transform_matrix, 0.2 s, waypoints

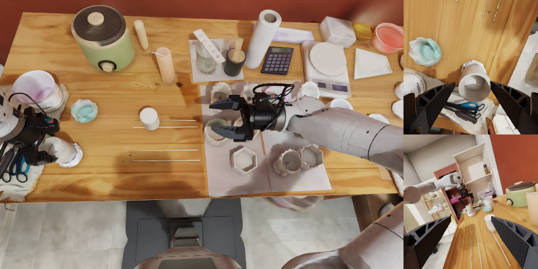R 381 -76 200, 0 100 0, 94 0 -34, 80. L 332 385 113, 1 0 -100, -96 -26 -2, 81. Camera 146 1 721, 34 -7 -94, -3 -100 7
right matrix: 0.342 0.940 0.003 0.381 -0.001 -0.003 1.000 -0.076 0.940 -0.342 0.000 0.200; gripper: 0.080
left matrix: 0.264 -0.964 0.015 0.332 -0.965 -0.264 0.003 0.385 0.001 -0.015 -1.000 0.113; gripper: 0.081

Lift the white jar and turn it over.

right matrix: 0.342 0.940 0.002 0.381 0.000 -0.003 1.000 -0.076 0.940 -0.342 -0.001 0.200; gripper: 0.081
left matrix: 0.260 -0.966 0.005 0.329 -0.966 -0.260 0.006 0.385 -0.004 -0.007 -1.000 0.099; gripper: 0.077
